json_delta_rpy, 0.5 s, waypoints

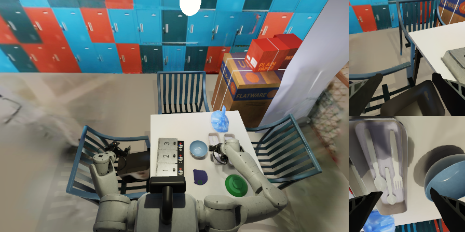R 478 -335 87, 45 15 -88, -5 99 14, 82. L 460 294 177, 78 -23 -58, -28 -96 0, 82. Camera -123 -10 1219, 62 -2 -78, -1 -100 2

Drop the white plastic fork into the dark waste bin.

{"right": {"position": {"x": -10.0, "y": -17.4, "z": -7.5}, "rotation": {"roll": -3.5, "pitch": 2.2, "yaw": 1.5}}}
